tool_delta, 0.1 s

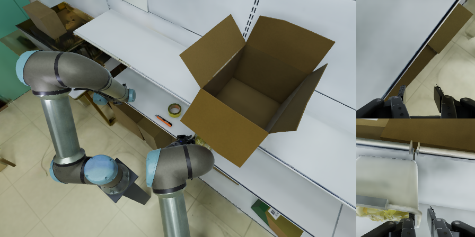R 89 1074 465, 56 56 62, -80 15 58, 22. L -406 1049 740, 4 99 13, 1 13 -99, 47. Camera 1172, 0 87 49, 100 0 0

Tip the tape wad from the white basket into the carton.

R502500503500501500501 L500500500500500500499
